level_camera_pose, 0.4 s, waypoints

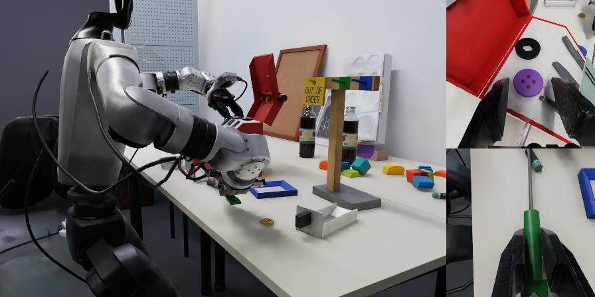R 6 224 692, -23 61 76, 96 3 27, 16. L 33 99 1018, 52 53 -66, -77 -3 -63, 43. Camera 259, 0 19 98, 100 1 0
R502556423477561576596503527016 L508525505552553434423497437043

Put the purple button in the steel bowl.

R502551423478560577596501527000 L508525505552553434423497437044
